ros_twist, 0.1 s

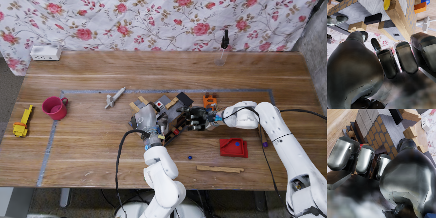R 599 -61 147, 28 96 -2, 0 2 100, 22, tips 3 -156 237, 3 -188 239, 9 -150 145, 31 -152 139, 49 -153 126. L 563 6 210, 58 -39 -72, 60 80 5, 11, tips -29 160 222, -29 180 219, -17 159 128, 3 163 122, 21 171 111. Camera 109 -12 1041, 49 1 -87, 2 -100 0

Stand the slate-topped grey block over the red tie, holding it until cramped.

right_twist: {linear: {x: 0.000, y: 0.000, z: 0.000}, angular: {x: 0.00, y: 0.00, z: 0.00}}
right_gripper: {position: 0.000}
right_thumb: {thumb_x: 0.000, thumb_y: 0.000, thumb_z: 0.000}
right_index: {index_x: 0.000, index_y: 0.000, index_z: 0.000}
right_middle: {middle_x: 0.000, middle_y: 0.000, middle_z: 0.000}
right_ring: {ring_x: 0.000, ring_y: 0.000, ring_z: 0.000}
right_little: {little_x: 0.000, little_y: 0.000, little_z: 0.000}
left_twist: {linear: {x: 0.012, y: -0.023, z: 0.046}, angular: {x: 0.15, y: -0.16, z: -0.47}}
left_gripper: {position: 0.000}
left_thumb: {thumb_x: 0.020, thumb_y: 0.043, thumb_z: -0.027}
left_index: {index_x: 0.010, index_y: -0.037, index_z: -0.019}
left_middle: {middle_x: 0.000, middle_y: 0.000, middle_z: 0.000}
left_ring: {ring_x: 0.000, ring_y: 0.000, ring_z: 0.000}
left_little: {little_x: 0.000, little_y: 0.000, little_z: 0.000}
